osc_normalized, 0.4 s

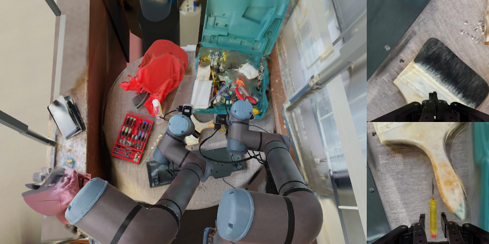R 505 -176 14, -1 0 -100, 98 -18 0, 30. L 516 8 35, 20 -17 -97, 64 76 0, 0. Camera 206 60 1223, 28 -2 -96, -5 -100 1

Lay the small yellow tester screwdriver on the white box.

[0.000, -0.001, -0.003, 0.000, 0.000, 0.000, 1.00, 0.000, 0.000, 0.000, 0.000, 0.000, 0.000, 1.00]
